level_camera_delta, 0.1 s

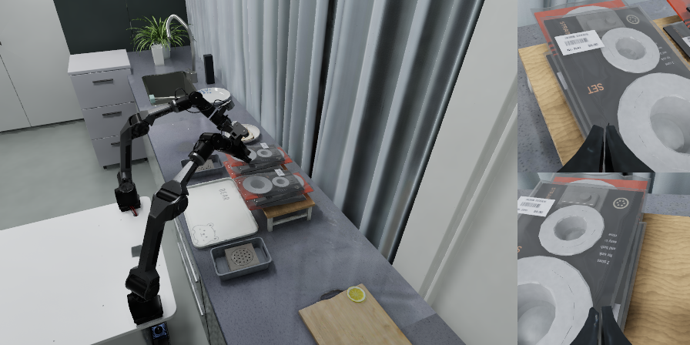R -46 741 1156, 58 60 56, 61 13 -78, 0. L -100 745 1319, 76 62 -22, -7 -25 -97, 0. Camera 977, 0 59 81, 100 0 0

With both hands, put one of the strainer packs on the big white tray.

R500502501500500500500 L500500500500500500500
